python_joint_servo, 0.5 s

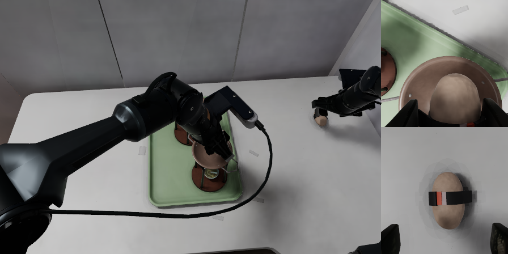R joints -20 115 -76 7 34 -17, 434 -434 77, 34 -3 -94, -11 -99 -1, 69. L joints -48 109 -88 -5 50 15, 300 -56 192, 21 -37 -91, -87 -49 -1, 46. Camera -10 24 699, 56 -4 -83, -8 -100 0
right.servo_j([-0.357, 2.000, -1.323, 0.122, 0.590, -0.301])
right.gripper.move(0.069)
left.servo_j([-0.833, 1.897, -1.534, -0.090, 0.865, 0.262])
left.gripper.move(0.046)

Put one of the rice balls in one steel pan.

right.servo_j([-0.360, 2.106, -1.375, 0.143, 0.544, -0.354])
right.gripper.move(0.070)
left.servo_j([-0.841, 1.926, -1.454, -0.097, 0.753, 0.265])
left.gripper.move(0.022)
